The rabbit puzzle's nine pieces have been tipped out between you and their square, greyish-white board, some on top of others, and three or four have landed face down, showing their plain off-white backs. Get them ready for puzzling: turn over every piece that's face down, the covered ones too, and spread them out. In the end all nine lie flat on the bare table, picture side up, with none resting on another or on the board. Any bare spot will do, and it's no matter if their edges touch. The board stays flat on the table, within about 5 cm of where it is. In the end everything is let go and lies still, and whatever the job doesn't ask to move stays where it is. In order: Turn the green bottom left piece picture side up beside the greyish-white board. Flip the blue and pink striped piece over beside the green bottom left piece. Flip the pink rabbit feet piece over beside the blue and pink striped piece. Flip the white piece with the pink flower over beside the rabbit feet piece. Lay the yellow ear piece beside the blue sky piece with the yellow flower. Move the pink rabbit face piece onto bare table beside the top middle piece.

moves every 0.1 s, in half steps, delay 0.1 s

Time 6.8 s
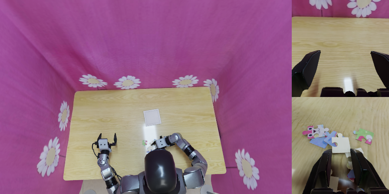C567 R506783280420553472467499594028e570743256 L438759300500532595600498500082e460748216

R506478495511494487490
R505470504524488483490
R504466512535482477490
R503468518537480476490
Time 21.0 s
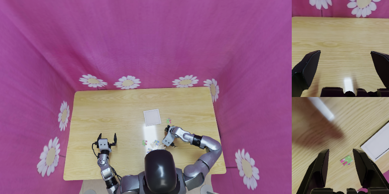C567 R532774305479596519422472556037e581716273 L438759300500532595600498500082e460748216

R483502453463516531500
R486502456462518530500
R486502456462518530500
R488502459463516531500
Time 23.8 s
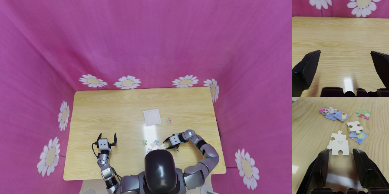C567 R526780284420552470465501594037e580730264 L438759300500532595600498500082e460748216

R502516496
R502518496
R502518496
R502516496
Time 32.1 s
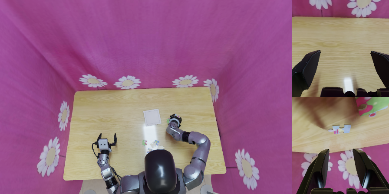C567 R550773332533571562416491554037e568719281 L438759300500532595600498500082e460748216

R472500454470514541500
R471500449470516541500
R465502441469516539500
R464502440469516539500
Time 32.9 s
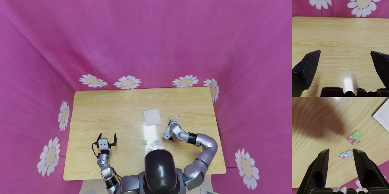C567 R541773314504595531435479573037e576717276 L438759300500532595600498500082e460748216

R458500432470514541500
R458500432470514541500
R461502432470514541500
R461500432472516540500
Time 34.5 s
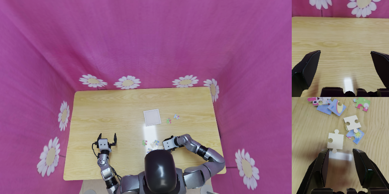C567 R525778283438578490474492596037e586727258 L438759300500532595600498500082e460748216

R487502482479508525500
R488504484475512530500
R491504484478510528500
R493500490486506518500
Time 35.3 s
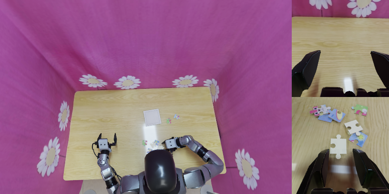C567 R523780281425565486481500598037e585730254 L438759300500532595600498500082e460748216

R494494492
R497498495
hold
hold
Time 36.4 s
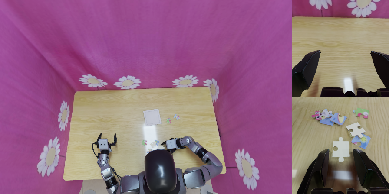C567 R522781280420558485483502598037e584732253 L438759300500532595600498500082e460748216

R504516499
R504516499
R502512499
R503508498
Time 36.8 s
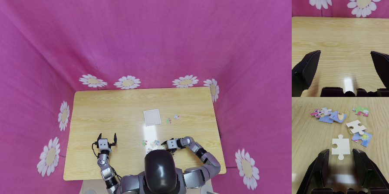C567 R522783280418554484483502598037e583734253 L438759300500532595600498500082e460748216

R503506498
R503506498
R503506498
R503506498
R503506498
R503506498
R503506498
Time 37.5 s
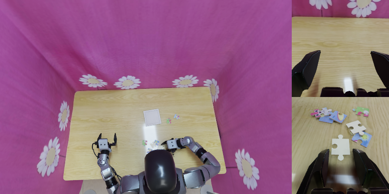C567 R522783280417554484482501598037e583734253 L438759300500532595600498500082e460748216

R503506498
R502504499498502497480
R502504499498502497480
R503504498499500498487
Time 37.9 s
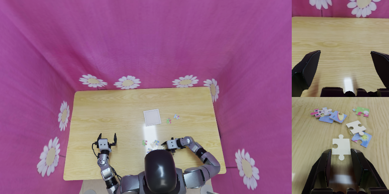C567 R522783280418554484482501598029e582734253 L438759300500532595600498500082e460748216

R504504499499500498490
R504504499499500498490
R504504499499502498490
R504494499
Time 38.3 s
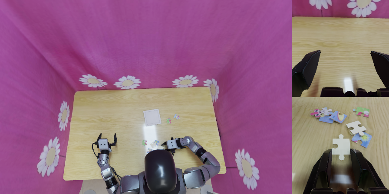C567 R522783280418554484482501598028e583734253 L438759300500532595600498500082e460748216

R504484499
R506474501509496486490
R505468506519490474490
R503464515529484469490
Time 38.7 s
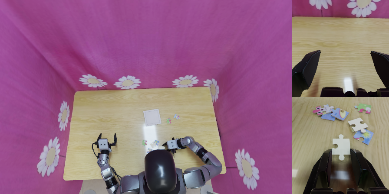C567 R524782280422561484481502598028e584732253 L438759300500532595600498500082e460748216

R504464519529484469490
R513468525531484468490
R518468532530484466490
R524472537530484466490
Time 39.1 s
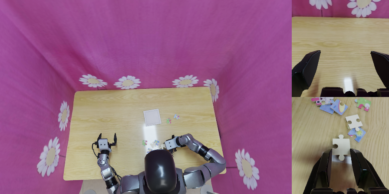C567 R527777284438578489471491595028e587725257 L438759300500532595600498500082e460748216

R528474539530484466490
R534478544530484466490
R537478548530484466490
R542482551529484465490
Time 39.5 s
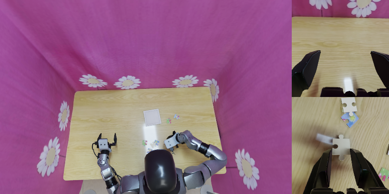C567 R533774290458591498460483590028e587720262 L438759300500532595600498500082e460748216

R543484553529482465490
R544486557529482465490
R548488559530482463490
R549488561530482463490
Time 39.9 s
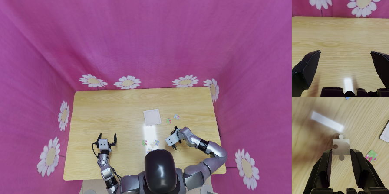C567 R540772299478597510448480583028e586717266 L438759300500532595600498500082e460748216

R549490561530482463490
R547492562530484463490
R549492561532484462490
R545494559532482462490
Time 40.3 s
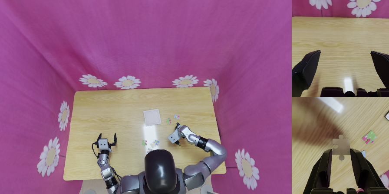C567 R549771308498597524436480574028e585715268 L438759300500532595600498500082e460748216

R542496558530482463490
R538498556530482463490
R533498553530482463490
R520494538522486476490
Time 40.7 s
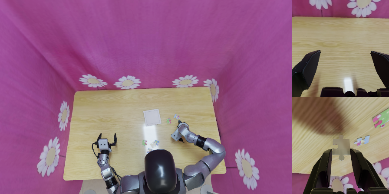C567 R557772316516590540426485565028e584715270 L438759300500532595600498500082e460748216

R516494536522488476490
R514494534522488476490
R514496534522488476490
R514496529521488478490
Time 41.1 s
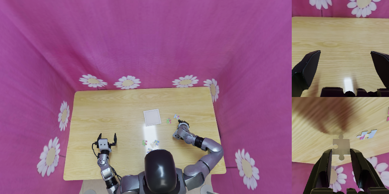C567 R561774321526582551420489558028e582717270 L438759300500532595600498500082e460748216

R509498526519488479490
R508500521519488479490
R506498518517492483490
R504498516519490479490
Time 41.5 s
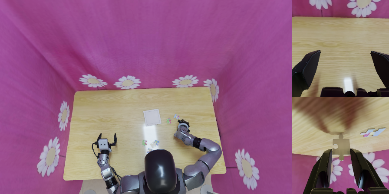C567 R563775324532573560415494553028e581720271 L438759300500532595600498500082e460748216

R502502513521488475490
R502502513520490476490
R501500509513494483490
R502500506504496492490
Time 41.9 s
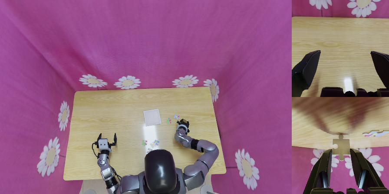C567 R563775325537562570412498548028e579723271 L438759300500532595600498500082e460748216

R501498502
hold
hold
hold
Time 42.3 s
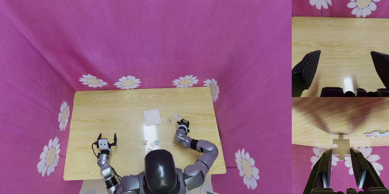C567 R563776326538560571412500547028e578724271 L438759300500532595600498500082e460748216

hold
hold
hold
R498498501500500500514
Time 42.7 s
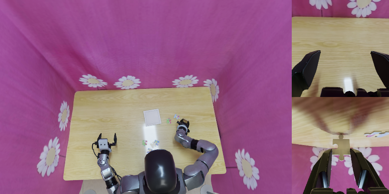C567 R563776326538560571412500547028e578724271 L438759300500532595600498500082e460748216

R498498501500500500509
R500498503503500500506
hold
R500498503
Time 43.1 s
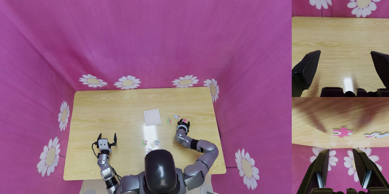C567 R563776326537560570411501546036e578724271 L438759300500532595600498500082e460748216

hold
R498494501
R500486500
R496486498487504512500
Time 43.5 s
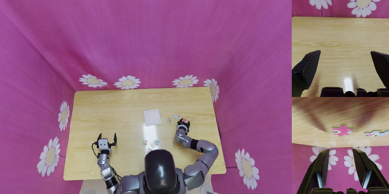C567 R563775326537560571412500547036e579723271 L438759300500532595600498500082e460748216

R492488496474506521500
R481496487463510531500
R472500478463510534500
R462500471463510534500
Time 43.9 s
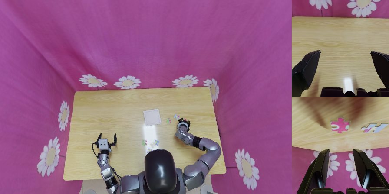C567 R562773325533572561413497550036e580719272 L438759300500532595600498500082e460748216

R455498468463510534500
R446496462461508535500
R444496459461510535500
R439496453463510534500
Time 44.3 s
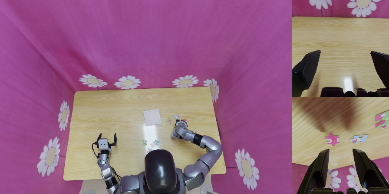C567 R555773320520588542417492556036e580716273 L438759300500532595600498500082e460748216

R433498452463510534500
R427498449463508534500
R424498449463508534500
R424498449463510534500
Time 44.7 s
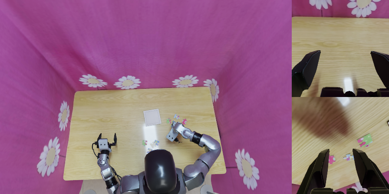C567 R544773312505598521422490562036e579716274 L438759300500532595600498500082e460748216

R424498449464510536500
R425500448463512534500
R427502446463512534500
R428502448463512534500e483512507
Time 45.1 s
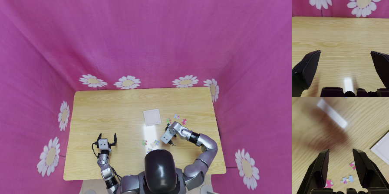C567 R532774303487599501428489568036e576719275 L438759300500532595600498500082e460748216

R432502450463510534500e486512505
R435504451460510534500
R437504454463508534500
R457498472473508524500
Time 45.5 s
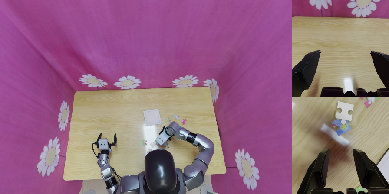C567 R521776294469593482434493575036e573722276 L438759300500532595600498500082e460748216

R464498477478506524500
R465498478478506524500
R464500477476506525500
R468498483476506525500
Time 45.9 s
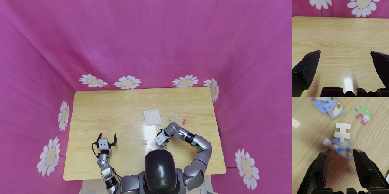C567 R516777290457585471438496578036e572726275 L438759300500532595600498500082e460748216

R474498484478506524500
R476498488479506522500
R479496488481504518500
R480498490478504524500
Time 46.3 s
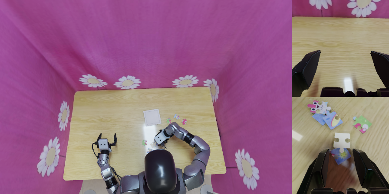C567 R512779288447577463441499581036e570729274 L438759300500532595600498500082e460748216

R483500490473506527500
R485500493474506526500
R489494498486504518500
R493490500493502510500
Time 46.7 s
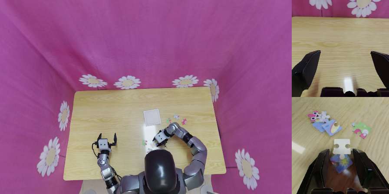C567 R511780287438565456444503583036e567732273 L438759300500532595600498500082e460748216

R493490497497502507500
R493492497496502505500
R493490497
R492490499
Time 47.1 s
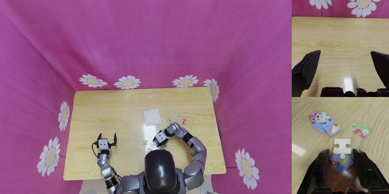C567 R511780286437563455444503583036e567733273 L438759300500532595600498500082e460748216

R493492500
R496494501
R496496501
hold
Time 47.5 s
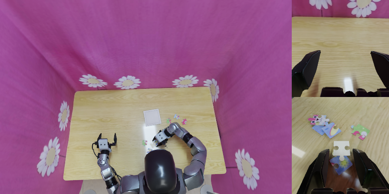C567 R510779286436562455445503583036e567733273 L438759300500532595600498500082e460748216

hold
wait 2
R502508499
R503514500
R506520501
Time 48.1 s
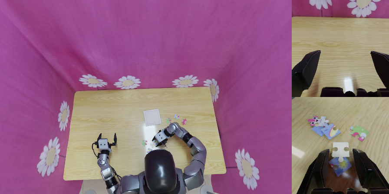C567 R509779286435561455444503583036e566733273 L438759300500532595600498500082e460748216

R508522501
R509518499
R508520497
R508522497
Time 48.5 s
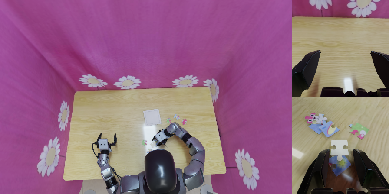C567 R509781287434560455445502583036e565734273 L438759300500532595600498500082e460748216

R508520497
R508514497
R508510497
R506510495
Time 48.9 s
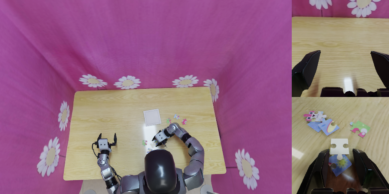C567 R509783287434560455445502584036e564734273 L438759300500532595600498500082e460748216

R506510495
R506508495
R506508495
R505506497
R505506497
R505506497
R503506498500500497480
R504506499500500497480
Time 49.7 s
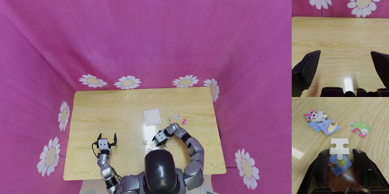C567 R510783287435560454444502583033e564734273 L438759300500532595600498500082e460748216

R504506502500502497487
R504506502500502497489
R504506502500502497489
R504506502500502497489
R504496502
R504486502
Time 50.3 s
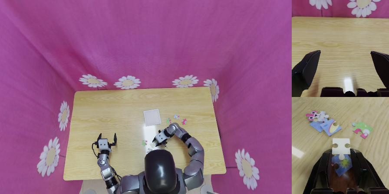C567 R510783286435561454443502582028e564734273 L438759300500532595600498500082e460748216

R505476504513498491490
R502468503527492486490
R502468506538488480490
R503468510539486479490
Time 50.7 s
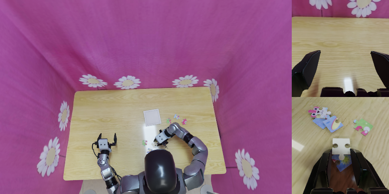C567 R512780287442570459442500581028e569731273 L438759300500532595600498500082e460748216

R509470516539486479490
R516472518539486479490
R521474522541486478490
R523476525541486478490
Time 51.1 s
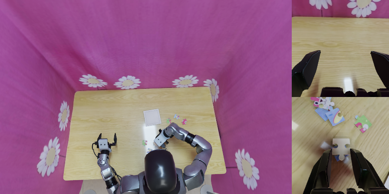C567 R515776289456585472434491574028e572726275 L438759300500532595600498500082e460748216

R525478529541486478490
R528480529541486478490
R532484531541486478490
R534484534541486478490
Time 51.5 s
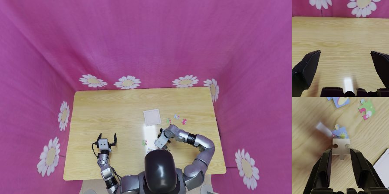C567 R520773293471595489426485565028e574721276 L438759300500532595600498500082e460748216

R536486536541486478490
R537486538542486480490
R537490538542486480490
R537490538544486479490
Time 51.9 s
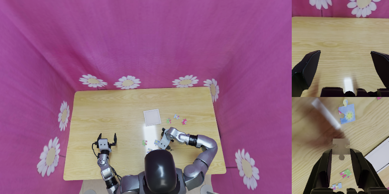C567 R527772298484598510418482555028e576718276 L438759300500532595600498500082e460748216

R534492537542486477490
R535492539542486477490
R535494539542486477490
R536496536542486477490
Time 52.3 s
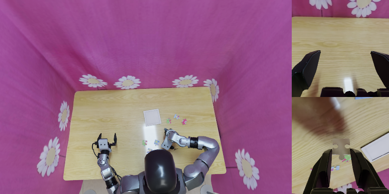C567 R533772304497595531411483543028e578717275 L438759300500532595600498500082e460748216

R532500534542486477490
R529502531542486477490
R528502529542486477490
R523504525541486478490
